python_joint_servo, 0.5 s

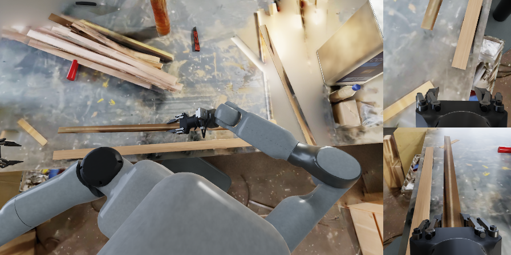R joints 27 72 -83 98 61 -6 -39, 237 227 120, -46 66 -60, 81 58 2, 36. L joints 163 -66 -112 -77 -20 -30 81, -216 674 161, 17 -13 -98, -60 -80 0, 72. Camera 111 12 972, 21 14 -97, 56 -83 0
right.servo_j([0.474, 1.262, -1.451, 1.711, 1.069, -0.102, -0.675])
right.gripper.move(0.036)
left.servo_j([2.837, -1.144, -1.947, -1.345, -0.348, -0.526, 1.422])
left.gripper.move(0.072)

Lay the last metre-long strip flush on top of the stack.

right.servo_j([0.412, 1.272, -1.444, 1.760, 1.031, -0.134, -0.628])
right.gripper.move(0.000)
